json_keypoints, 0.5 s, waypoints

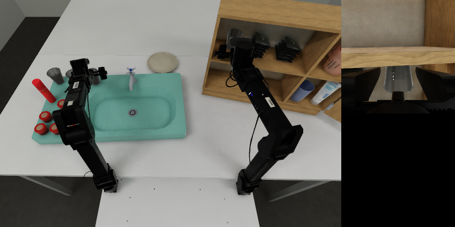R 518 -238 289, 98 -8 -20, 9 100 1, 67. L 513 444 119, 79 19 -58, -23 97 0, 82. Camera -193 29 837, 54 1 -84, 1 -100 0
{"right": {"points": [401.2, -228.2, 313.7, 514.7, -281.0, 288.8, 522.0, -194.6, 290.1]}, "left": {"points": [417.4, 420.7, 188.7, 500.7, 493.3, 119.2, 524.7, 393.8, 119.5]}}

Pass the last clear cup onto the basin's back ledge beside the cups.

{"right": {"points": [431.3, -231.3, 310.4, 546.2, -269.8, 284.9, 550.6, -209.0, 285.9]}, "left": {"points": [365.6, 387.4, 248.7, 465.8, 436.7, 179.2, 461.1, 329.0, 179.5]}}
